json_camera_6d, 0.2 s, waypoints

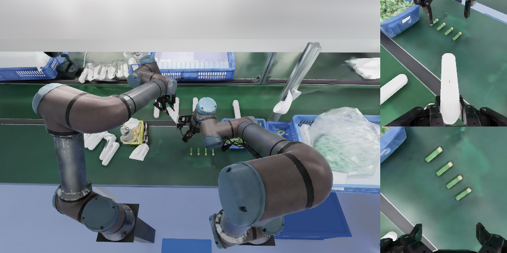R 8 42 1056, -19 39 90, -63 65 -42, 88. L -116 -87 1150, 30 77 56, -78 54 -32, 31. Camera 1010, -1 -55 -84
{"right": {"position": [0.008, 0.042, 1.056], "rotation": [0.753, 0.647, -0.121, -0.630, 0.654, -0.419], "gripper": 0.088}, "left": {"position": [-0.116, -0.087, 1.150], "rotation": [0.549, 0.338, -0.764, -0.779, 0.539, -0.321], "gripper": 0.031}}

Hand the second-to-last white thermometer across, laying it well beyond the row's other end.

{"right": {"position": [0.008, 0.042, 1.056], "rotation": [0.752, 0.648, -0.122, -0.631, 0.653, -0.419], "gripper": 0.088}, "left": {"position": [-0.209, -0.150, 1.208], "rotation": [0.374, 0.458, -0.806, -0.910, 0.347, -0.225], "gripper": 0.000}}
